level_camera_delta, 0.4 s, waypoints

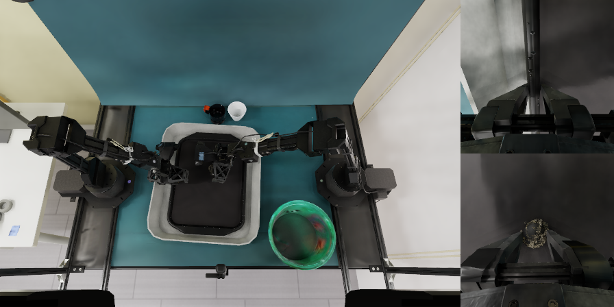R -65 1039 373, -38 93 3, 6 -1 100, 30. L -229 1044 316, 12 99 -1, 99 -12 -5, 16. Camera 1065, 0 92 39, 100 0 0

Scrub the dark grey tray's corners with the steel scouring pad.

R565500573499502495470 L499502499499500500484
